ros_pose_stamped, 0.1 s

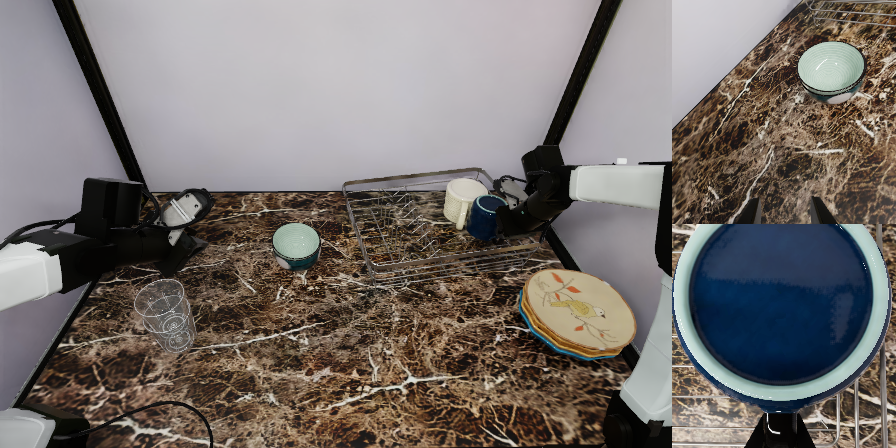R 454 -371 95, 46 9 -89, 18 -98 -1, 13. L 334 272 191, 72 -37 -58, -64 -69 -35, 32. Camera -179 20 667, 76 -1 -65, -1 -100 0
right_pose: {position: {x: 0.4538, y: -0.3709, z: 0.0946}, orientation: {x: -0.967, y: -0.085, z: -0.238, w: 0.026}}
right_gripper: {position: 0.0132}
left_pose: {position: {x: 0.3343, y: 0.2719, z: 0.1909}, orientation: {x: 0.797, y: -0.395, z: 0.456, w: 0.006}}
left_gripper: {position: 0.0316}

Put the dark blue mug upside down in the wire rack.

right_pose: {position: {x: 0.4449, y: -0.3750, z: 0.0772}, orientation: {x: -0.970, y: -0.086, z: -0.225, w: 0.024}}
right_gripper: {position: 0.0000}
left_pose: {position: {x: 0.3342, y: 0.2717, z: 0.1908}, orientation: {x: 0.797, y: -0.396, z: 0.456, w: 0.006}}
left_gripper: {position: 0.0321}
